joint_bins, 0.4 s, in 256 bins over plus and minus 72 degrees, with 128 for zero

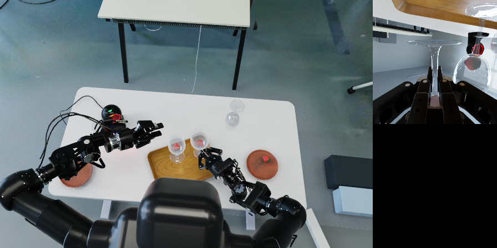R joints 38 -24 2 74 -127 -29 -16, 440 -71 125, 75 63 -19, -66 75 -10, 10. L joints -59 62 -19 -108 1 -15 5, 403 97 353, 49 -82 -29, 24 -19 95, 44. Camera -41 -29 1293, 45 3 -89, 10 -100 2

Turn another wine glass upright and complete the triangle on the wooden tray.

116 149 135 96 128 113 140 0 139 130 129 129 87 128 124 128
